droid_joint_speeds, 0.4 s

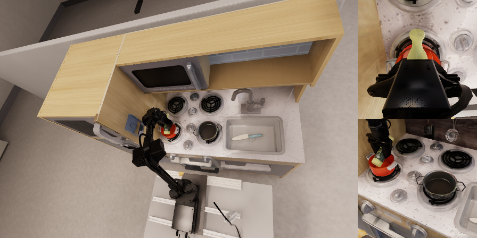R joints 28 17 12 -1 59 29, 301 152 148, 1 -2 -100, -4 -100 2, 31. Camera 5 -249 940, 36 37 -86, 16 -93 -33

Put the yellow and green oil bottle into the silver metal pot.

[-0.65, -0.11, 0.11, 0.06, 0.15, -0.70, 0.69]
